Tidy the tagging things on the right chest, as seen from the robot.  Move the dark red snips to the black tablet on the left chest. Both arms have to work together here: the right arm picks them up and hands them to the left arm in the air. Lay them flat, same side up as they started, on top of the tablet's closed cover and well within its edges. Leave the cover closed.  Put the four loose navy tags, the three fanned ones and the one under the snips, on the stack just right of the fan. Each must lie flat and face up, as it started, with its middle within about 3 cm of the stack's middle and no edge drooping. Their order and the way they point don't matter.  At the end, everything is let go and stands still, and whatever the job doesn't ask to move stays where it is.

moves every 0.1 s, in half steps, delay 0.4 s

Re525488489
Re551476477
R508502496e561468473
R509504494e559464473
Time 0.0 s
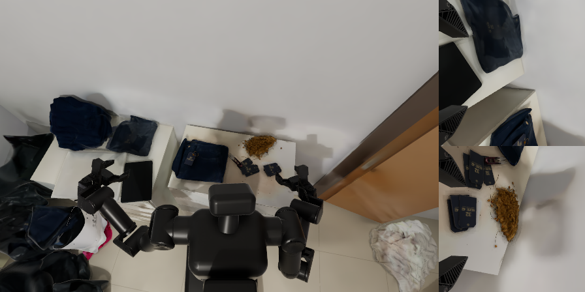C562 R589802375477558578596499528103e581792254 L370802381538559571586505450103e410788283

R508504496e557460475
R508504496e559458476
R515502496e566448476
R520504497499502494500e562448478
R518504498499504494500
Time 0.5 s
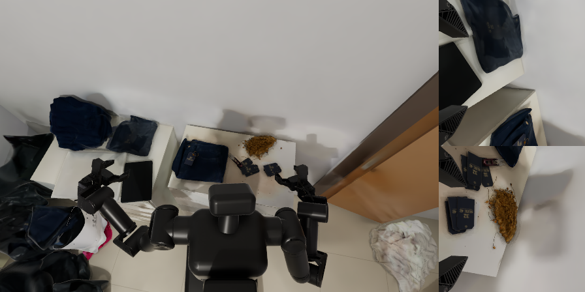C562 R587802376476557579596501529103e591786249 L370802381538559571586505450103e410788283

R510500500
R503496502
R502496501
hold
hold
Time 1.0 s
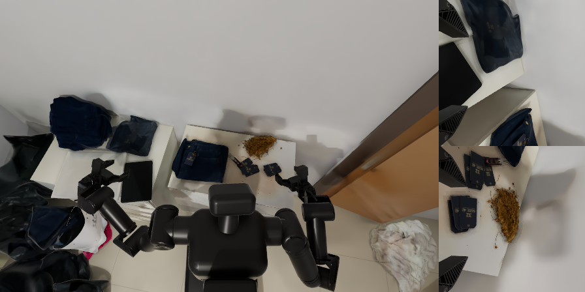C562 R588803375477558578596499529103e600780246 L370802381538559571586505450103e410788283

R487502505497496500500
R473504507497492500500
R438504517497484498491
R409510524493480495491
R383510529491472496484
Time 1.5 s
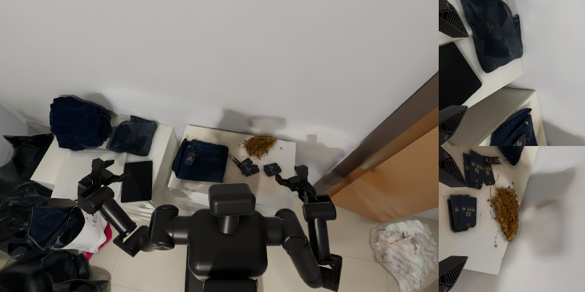C562 R588803375477558578596499529103e602778246 L370802381538559571586505450103e410788283

R373510532492470497488
R376516536493472495484
R374522535492474497489e509512617
R386522532494476498487e503506606
R404524527495480497491
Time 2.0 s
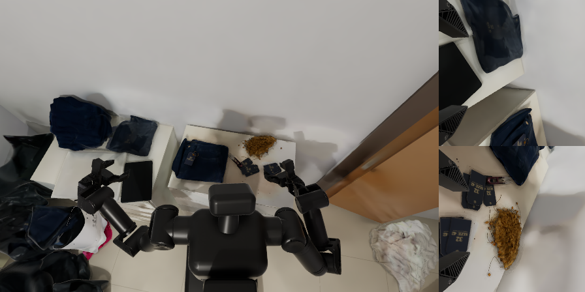C562 R569806380467564569590499544091e608781261 L370802381538559571586505450103e410788283

R422520520495484497490
R434514517497486498494
R458508514498492499495e501494540
R473506507e507490527
R489502505
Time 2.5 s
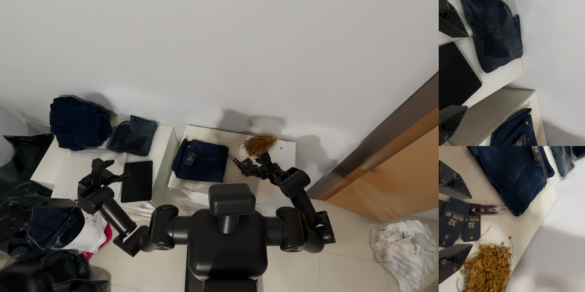C562 R542813387457570557580500560073e609784285 L370802381538559571586505450103e410788283

R496502499
hold
hold
hold
R495512504500498500492
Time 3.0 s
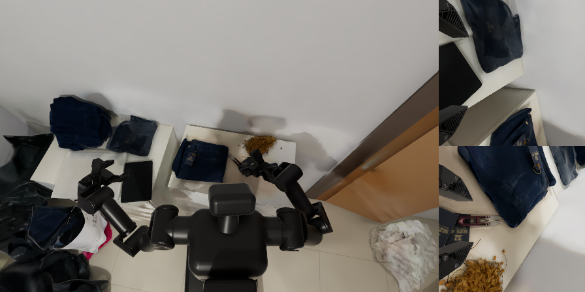C562 R534815389454571554577500564067e608783294 L370802381538559571586505450103e409788283

R491522509500498500492
R489538512498498499482 Le485490477
R484546516500498500485 Le479486470
R485542511500498500485 L515504496496504502500
R489536505498498499491 L532498503499508502500
R494524505498500499493 L573492511499518502490
R495518504 L606488514497526500490e484488474
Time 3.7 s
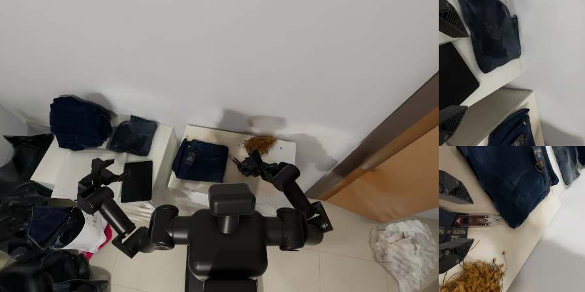C562 R533820392454570554576500565054e608783294 L370802382538558572587505450103e408788282

R495508504502500501478 L628486518496532502483e477482474
R499502502502500501479 L630490514494534505487
R500502497500500500474 L638488517495536504483
R500502500498500499483 L640486517496536502488
R501482498500500500489 L642484515498536503484e468476517
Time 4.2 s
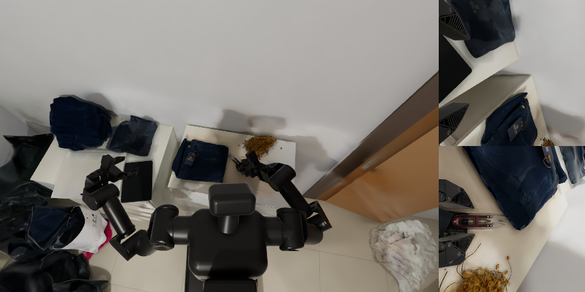C562 R531827393454571554576500565039e607784295 L386800384547560565579505438095e407787279

R502466497500500500489 L643486514496536502488e464470523
R491432499502494501489 L638494510495536504487
R477408501502486501490 L641494510496536502492
R457416506504464501490e531446577 L642494511496536502491
R443440508504446501490e550418588 L642496508496536502494e486474571
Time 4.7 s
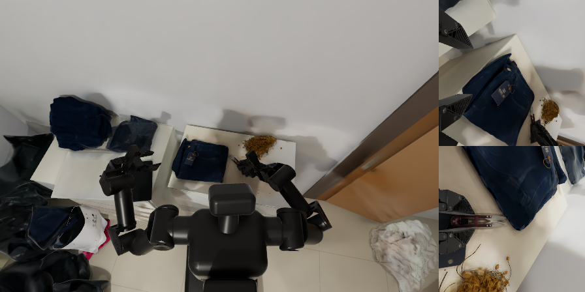C562 R531826392454571553576500565021e608783296 L420796388561564546557505418073e403784282

R445464508502442497490 L640496507496536502491e493474579
R437466506502440497490 L637500505495536504494
R435470505504444498490 L627500505496532502492
R440472508504448498490 L620500505496528502495
R449478505501458498490 L598502501494522501494
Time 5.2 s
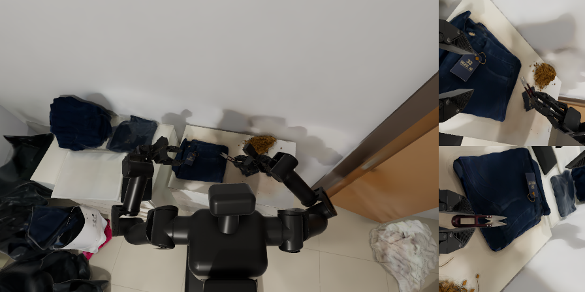C562 R520810391439570537553502585021e612773309 L454795390570568523528503404059e400779297

R458480507503466500490 L580500498496520499500
R472486505503478500490 L553504498496512499500e507484535
R480490503501486498490 L535506496496508499500e499484522
R492494501500494500490 L512508497
R496496502 L503508495
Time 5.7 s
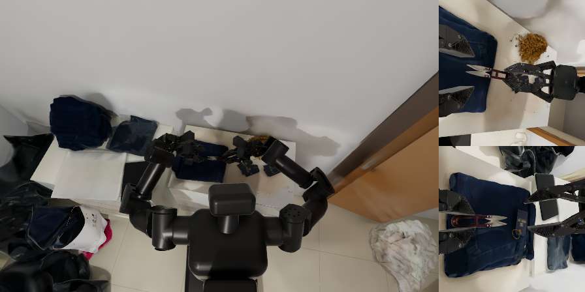C562 R506804391429571506510501600021e609762327 L482795392570571503503502400049e406777316

L502510494
L503510492
L503510492
L504510491
L499510494
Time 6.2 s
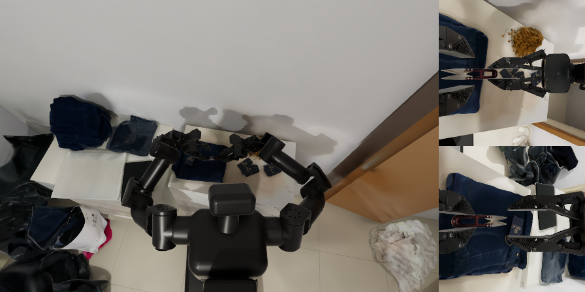C562 R503803391429571501501500600021e606760331 L488794393570571499498502400048e408774321

L499508494
L500504497
hold
hold
hold
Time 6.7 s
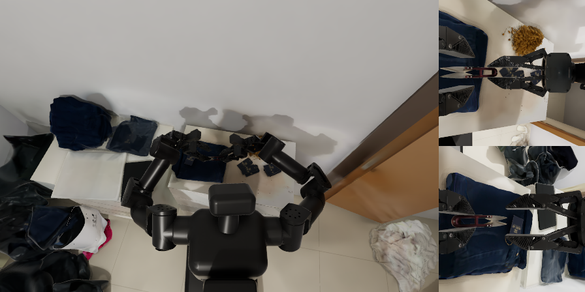C562 R503803391429571501501500600021e606760331 L488795392571571498498500400048e408774321

L510512500
L522522501500498500500
L534532497500498500494
L540536496500498497494
L532530496500498497494
L522522496
L511510498500500500478
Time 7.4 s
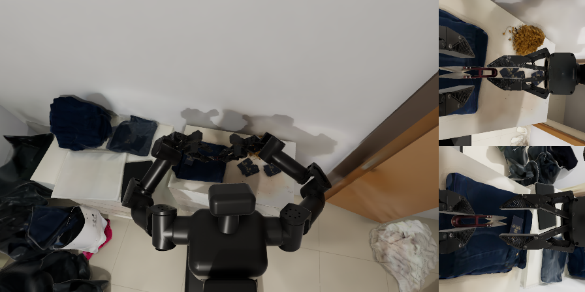C562 R503803391429571501501500600021e606760331 L490798392570571499499500400047e409776321

L504502501500500500479
L500500503500500500474
L502500501500500500484
L500500500500500500487
L500500500500500500487
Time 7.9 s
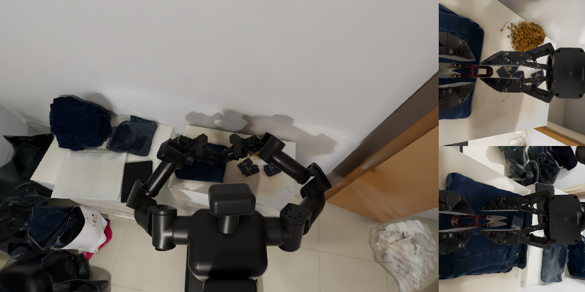C562 R503803391429571501501500600021e606760331 L496803391571570500500500400031e412779320

R500498500500500500520 L500500500500500500487
R500498500500500500520
R500498500500500500525
R503498500500500500515
R514494500498506496509 L482500497500496500490
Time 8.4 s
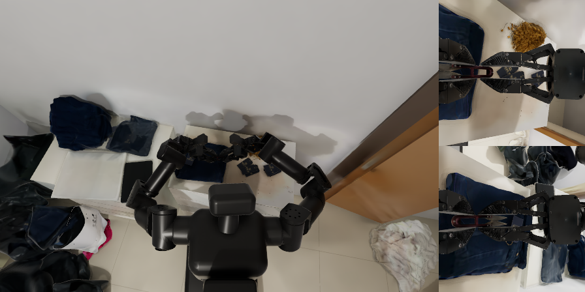C562 R503803391429571501501500600022e606760331 L496803392571570500500500400024e412779320

R526490499494512491500 L465500494499492502490
R548492495489526485500 L422502488499482502490
R565498488484538478500 L391502484499476502490
R567510479480546473491 L364508476498470503490
R556518474480548473491 L358508475498468503490
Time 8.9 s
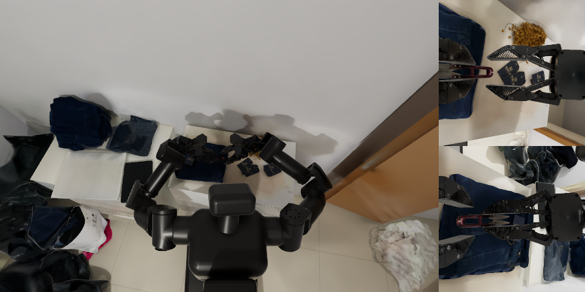C562 R504802391431572502504502600048e607760331 L494804391571570501502500400024e410779317

R549522466479546475485 L355510472498468503490
R557526472479548475489 L356512471498468503490
R580532474476558465485e526424521 L356512471498468503490
R596536463469568458489e536414516 L357510469498468503490
R611538459465580453484e540412509 L357512469498466503490
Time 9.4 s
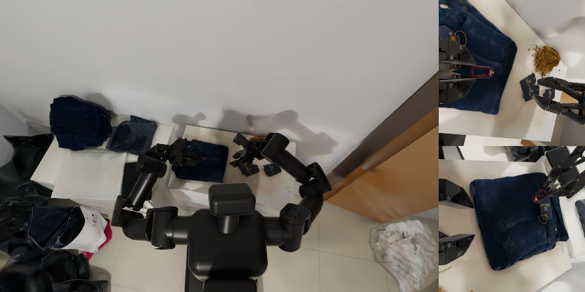C562 R519805386450586511541513590041e606759332 L465803388568571517525499403024e399777299

R632544457460590446489e542422500 L359516470496466502490
R638550459458592442487e534438497 L361526471497466500490
R634554458458586442491e524452497 L361532474499464502490e521512446
R604556464465566453495e510470503 L368546472497468500490
R557552479479538470500 L371556474497474500490
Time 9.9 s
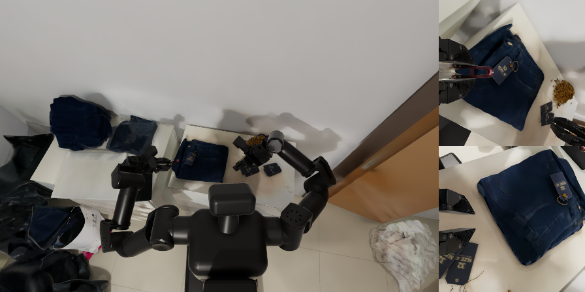C562 R525811380465593512566516574021e609750335 L429804382559573535551500414024e395776278

R515532493489520487500 L384568476497476500490
R502522497493512493500 L395572481499476502490
R501512498497504498500e495478511 L418562483497480500490
R498506496e500470510 L433550487498484499490
R505498503 L456530493500490500490
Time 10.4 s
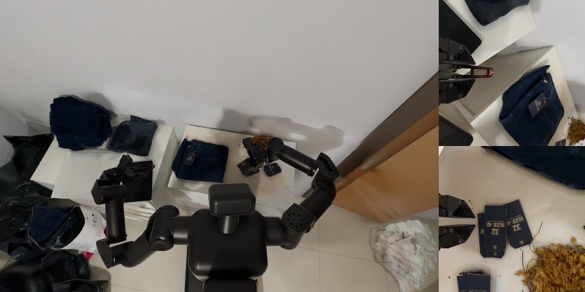C562 R544821374499600497596502528010e612743335 L396814376547574548572500430024e398777267

R503498502 L472518497500494500490
L486504502
L493500503
L497496505
L497496505
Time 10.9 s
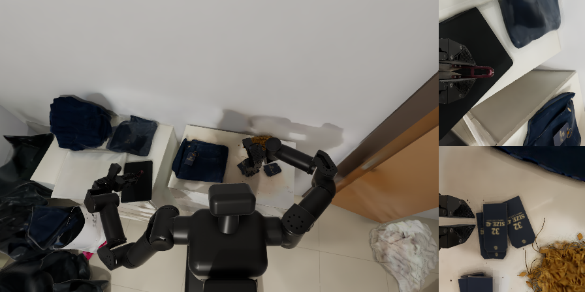C562 R544823373501600495597500525010e611740337 L379828373540575553580499441024e400779266

L498496503
L498496503
L498496503
L499496502
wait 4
R500514500500502500500 L500512500
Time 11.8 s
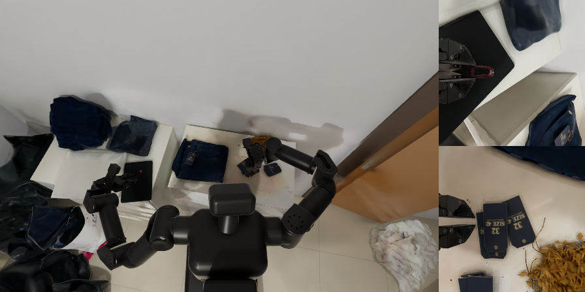C562 R544823373501600495597500525010e611740337 L378828373540575553581499441024e400779266

R499528502 L500524503
R500534500 L503536502
R498532499498502499500 L503538502
R498524499e493498507 L503530500
R497520498e495494507 L503522500
R502510501 L502518501
R503510500 L503516500
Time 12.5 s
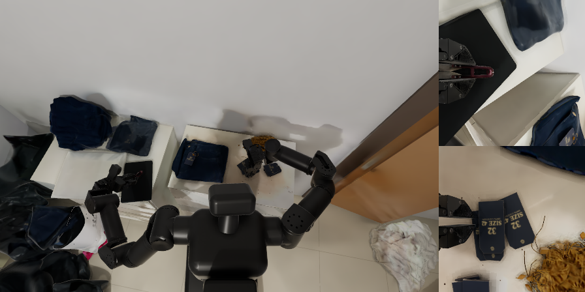C562 R545828374501600495597500524010e610741337 L378832374539575554581500441024e400779267

R496510492 L501510498500500500514
R489510485 L501506498500500500512
R480510473 L501504498500498500521
R474510464 L500504497500498500515
R478510465 L497490493500500500510
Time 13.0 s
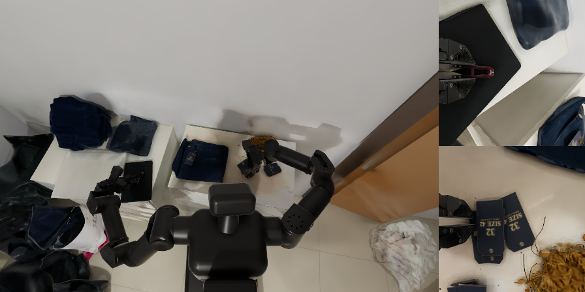C562 R544830374501600495597501523010e609741338 L378836374539575554581500441024e401780268

R484510471e497492505 L493476490
R492498480e498484506 L490442483
R497484483 L485416477
R502476501501498498531 L484404481
R505472521504500498531 L488406486
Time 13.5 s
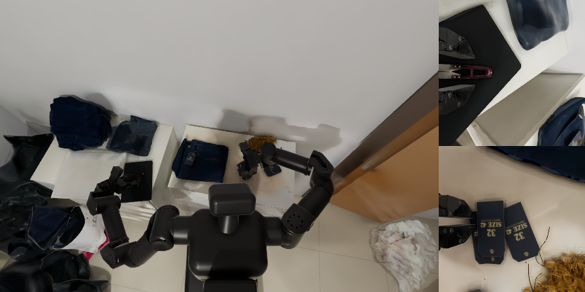C562 R540830371501600497597500523010e609741338 L378835373539574554581500441045e401780267

R503480530505500496540 L494420491
R506488536506500495537 L495436494
R503502537505500496540e484482516 L496460495
R505512538505500496536e481486516 L498474496
R508516530506500495537 L501488498
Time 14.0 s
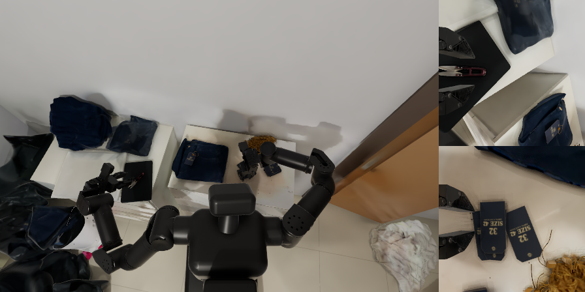C562 R539826370502600496597499523037e609738339 L375815369539574554581500442046e398776264

R504518522505500496525 L501496498
R499512512501500498514
R499508504500500500505
R499504502
hold
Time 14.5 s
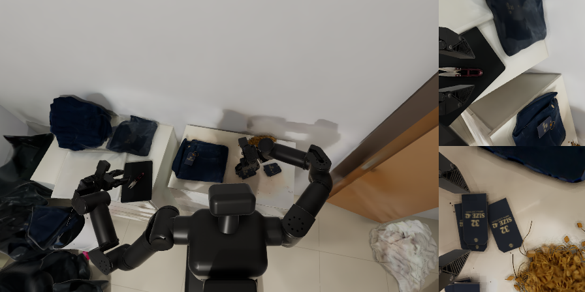C562 R541827379506600501597494523094e606736342 L374807368539575554581500442046e396773263

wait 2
R494512498
R491522499
R492530497
R498532496
R501526498
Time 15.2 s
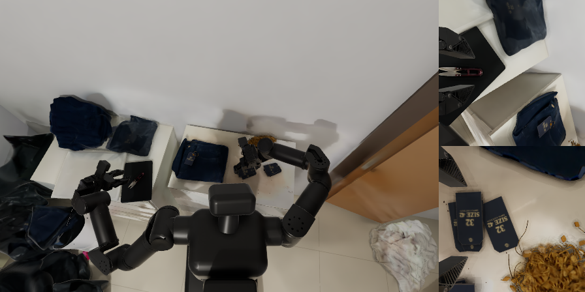C562 R541829380506600502597494523104e604737343 L374807368539575554581500441046e396773263

R503520500
R513512502
R520506502498500499500
R521504505
R514504505498502503500
